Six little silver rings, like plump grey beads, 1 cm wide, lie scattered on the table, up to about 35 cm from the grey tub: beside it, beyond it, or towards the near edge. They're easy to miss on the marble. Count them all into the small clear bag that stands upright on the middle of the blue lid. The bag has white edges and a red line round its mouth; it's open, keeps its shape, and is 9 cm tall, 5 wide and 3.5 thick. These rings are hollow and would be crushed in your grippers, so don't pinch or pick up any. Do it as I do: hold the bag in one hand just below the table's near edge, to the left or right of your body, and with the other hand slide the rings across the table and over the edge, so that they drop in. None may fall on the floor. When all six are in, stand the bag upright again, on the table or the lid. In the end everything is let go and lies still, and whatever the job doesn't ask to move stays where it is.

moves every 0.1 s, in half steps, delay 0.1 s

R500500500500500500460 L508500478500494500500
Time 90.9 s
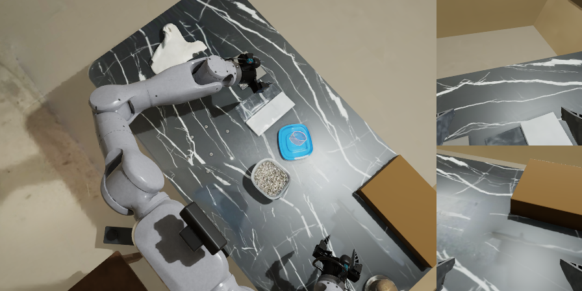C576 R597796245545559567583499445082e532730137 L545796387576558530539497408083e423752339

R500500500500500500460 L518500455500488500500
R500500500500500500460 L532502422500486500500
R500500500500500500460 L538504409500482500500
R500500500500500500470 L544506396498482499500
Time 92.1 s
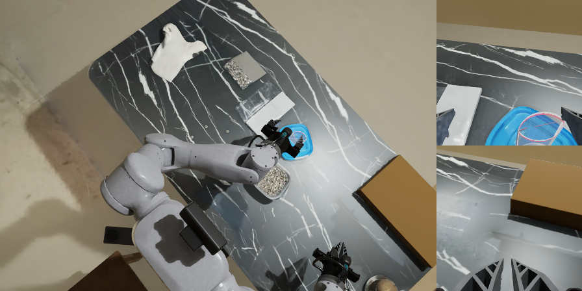C576 R597796245545559567583499445006e532730137 L565804337552557564577500437083e455784313

L516552456499490502500e527520434
L503532487500494503500e508514457
L501518490
hold
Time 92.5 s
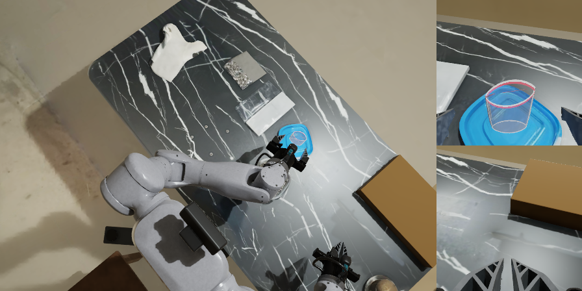C576 R597796245545559567583499445006e532730137 L568812329548557567581500442083e461788302

hold
hold
L509516511
L520534520498498499500
L527542533
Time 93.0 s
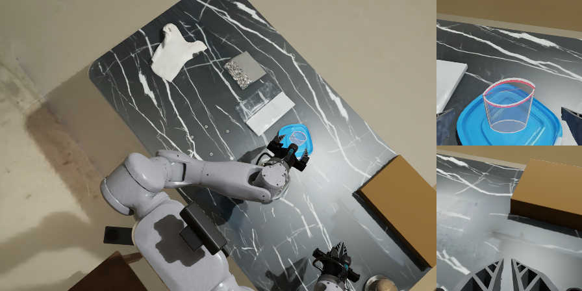C576 R597796245545559567583499445006e532730137 L569815330547558567581500442083e462787302

L530542539e524496494
L526534538e521496494
L521530531
L513512519
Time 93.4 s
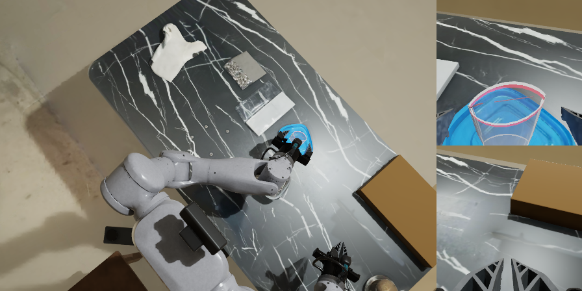C576 R597796245545559567583499445006e532730137 L574822336547558567582500442083e465787302

L505500510
hold
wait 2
L500498500501498498492
L500500500500498500492
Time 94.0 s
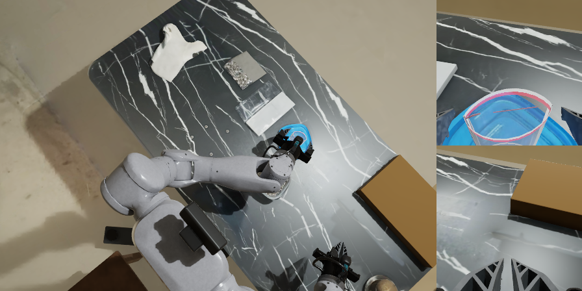C576 R597796245545559567583499445006e532730137 L575823338547557567582500443081e467786302

L498502499500500500484
L500502500500500500484
L499500502500500500484
L497502500502500501484
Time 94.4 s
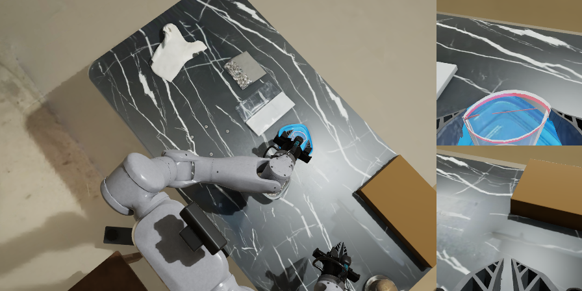C576 R597796245545559567583499445006e532730137 L576823338547557567582499443061e467786302

L498500499502500501484
L498502499500500500484
L500502497500500500484
L498502499499502502492
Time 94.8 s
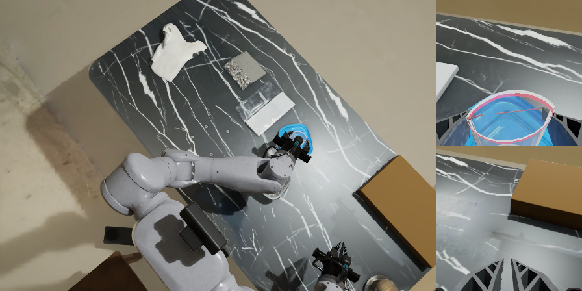C576 R597796245545559567583499445006e532730137 L575823338547557568583500444053e467786302

L498502499499502502492
L500500500500500500492
hold
hold
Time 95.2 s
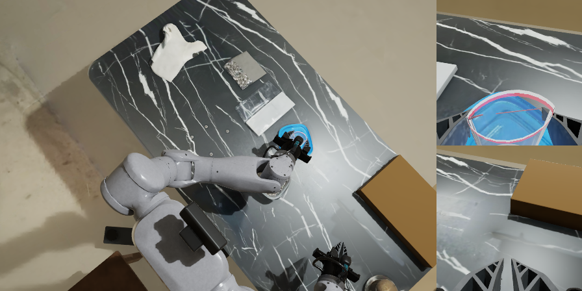C576 R597796245545559567583499445006e532730137 L575823338547557567582500443053e467786302

hold
L497482500
L496464499
L483452499500504500490
L467452498500508500490
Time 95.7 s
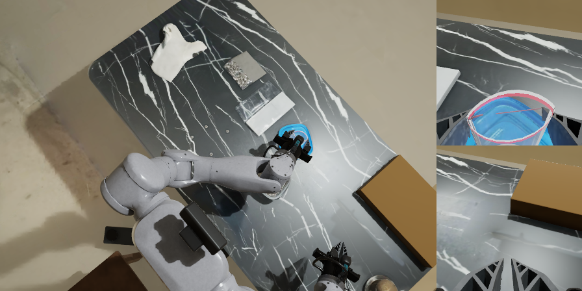C576 R597796245545559567583499445006e532730137 L575819338547557567582500443053e465786303

L433472496500514500490
L404490492500520500490
R481506513496486502500 L384504491499524502490
R461514525493470505500 L377504490500526503490e343470534
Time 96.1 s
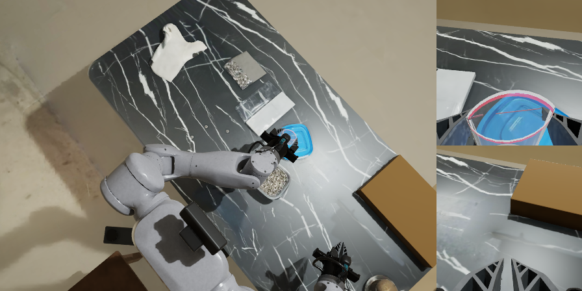C576 R596796246544559568584499446006e533730138 L562813336555557561575499434053e449786308

R442522537489454504500 L377504490500526503490e345450534
R432528547485446503500 L380506490500524503490
R425530552482440503500 L389506492502522501490
R424528553483440501500 L396506490502522504490
